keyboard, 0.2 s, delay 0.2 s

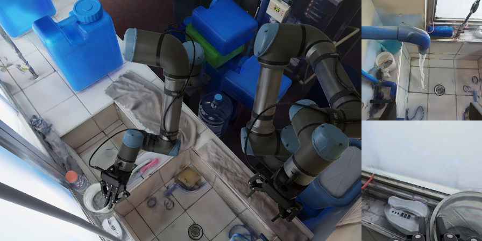R -286 1166 204, -38 57 -73, -89 1 46, 16. L 239 848 141, -35 87 -34, -68 2 74, 87. Camera 1284, 0 89 45, 100 0 0

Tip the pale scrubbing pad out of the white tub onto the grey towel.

R> a1 r5 x16
